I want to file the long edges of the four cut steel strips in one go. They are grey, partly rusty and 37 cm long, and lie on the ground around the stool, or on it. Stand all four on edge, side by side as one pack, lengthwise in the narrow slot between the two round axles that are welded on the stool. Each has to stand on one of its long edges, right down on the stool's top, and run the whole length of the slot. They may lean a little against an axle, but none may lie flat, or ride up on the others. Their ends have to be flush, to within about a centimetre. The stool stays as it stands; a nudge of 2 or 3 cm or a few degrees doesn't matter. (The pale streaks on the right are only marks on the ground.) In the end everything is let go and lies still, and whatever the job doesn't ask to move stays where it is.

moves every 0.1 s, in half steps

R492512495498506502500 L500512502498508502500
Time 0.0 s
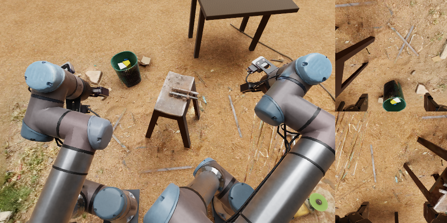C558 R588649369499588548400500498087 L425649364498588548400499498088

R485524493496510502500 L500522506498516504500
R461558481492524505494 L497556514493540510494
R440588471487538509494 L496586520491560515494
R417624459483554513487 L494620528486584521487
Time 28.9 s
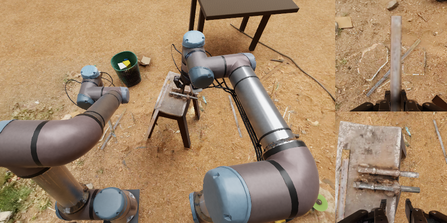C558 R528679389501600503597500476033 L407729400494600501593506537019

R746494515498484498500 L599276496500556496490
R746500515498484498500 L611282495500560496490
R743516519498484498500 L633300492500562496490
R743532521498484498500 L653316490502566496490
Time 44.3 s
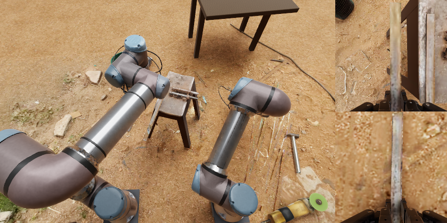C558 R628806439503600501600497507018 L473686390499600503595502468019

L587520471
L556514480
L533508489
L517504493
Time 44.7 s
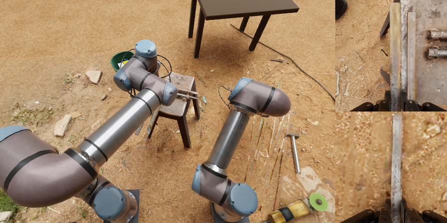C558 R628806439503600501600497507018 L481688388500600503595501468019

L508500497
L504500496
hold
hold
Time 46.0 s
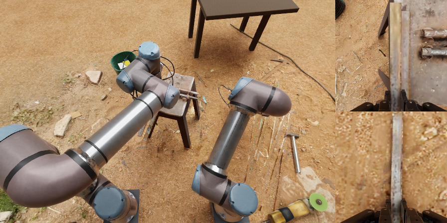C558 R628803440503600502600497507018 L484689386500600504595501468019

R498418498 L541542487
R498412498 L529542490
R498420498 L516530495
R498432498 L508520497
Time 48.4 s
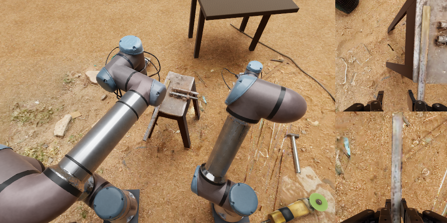C558 R617752430502600502600498499018 L466677380499600504597502475042

R429272434500514502490 L274450436500478500526
R429272434502514502490 L272452434500478500521
R427272434502514502490 L272452434500478500526
R427272434502516502490 L273454432500478500521
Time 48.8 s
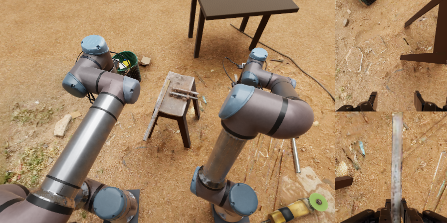C558 R608725422502600502600498493018 L439672372499600503599502484064

R421274434502516502490 L273454432500478500526
R415276433502516502490 L272450434500478500521
R395288430502516502490 L270450434502478498515
R377298428502518502490 L270450434502478498510
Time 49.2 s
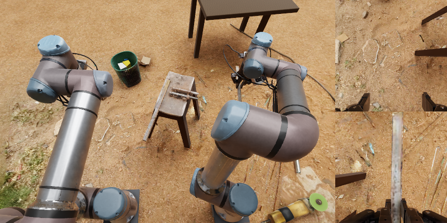C558 R598699414501600502599499486018 L411666365499600503600502493085

R351324424502516502490 L270452434502478498505
R329346423502516500490 L270452434500478500500
R305384423500514500490 L276452435500480500500
R289416423500514500490 L282454437500480500500
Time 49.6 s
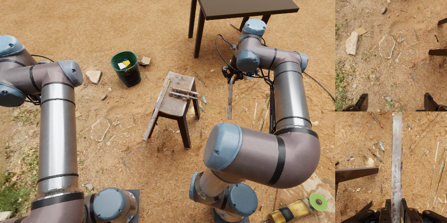C558 R581681407501600503598500480018 L387661358499600504600501501087

R279454429500512500490 L308460443500482500500
R271482432502510502490 L329464449500484500500
R266508434500510502490 L371472460500488500500
R264526436500510502490 L402478470500490500500
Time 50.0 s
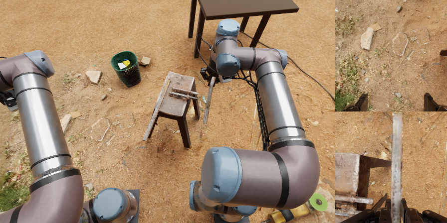C558 R551676397500600503597500475018 L363656352498600503600501509087

R264536440500510500490 L437486481
R264542440502508500490 L463492489
R276542443502508500490 L480494494
R286544445500508500490 L490496497
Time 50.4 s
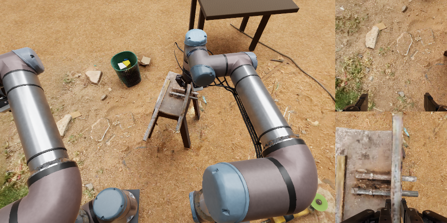C558 R523680390500600504596501471018 L357655350498600503599501511087

R313538453500506500490 L496498498
R339534459
R378524470500504500490
R409518479 L504500500
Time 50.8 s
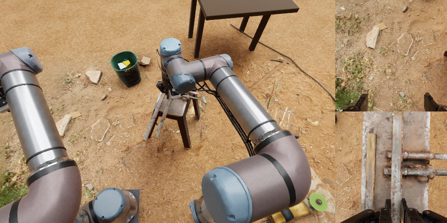C558 R503684385500600503595501469018 L357655350498600503599501511087

R441512487 L504500500
R466506495
R482504499
R492502501
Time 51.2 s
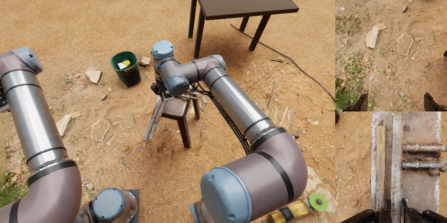C558 R497685384500600503595501469018 L357655350498600503599501511087

R496500502
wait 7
R486510505
R471522508
R457536511
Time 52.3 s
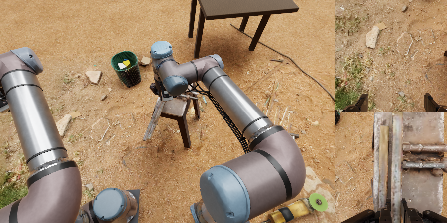C558 R495686384500600503595501469018 L357655350498600503599501511087

R449548514
R457550511
R469546508
R482534505
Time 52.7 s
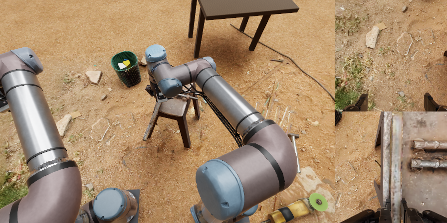C558 R490692386500600504595501469018 L357655350498600503599501511087

R492524501
R496514500500500500515
R498508498500500500515
R500504498500500500515
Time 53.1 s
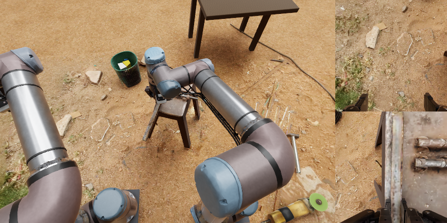C558 R489694386500600504595501469018 L357655350498600503599501511087

R500502498500500500515
R500500498500500500515
hold
hold
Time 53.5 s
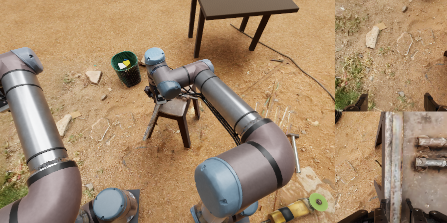C558 R489694386500600504595501469033 L357655350498600503599501511087

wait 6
R498484500
R494470498
R489466491498498480500
R483466485493496457500
R472478476488492427500
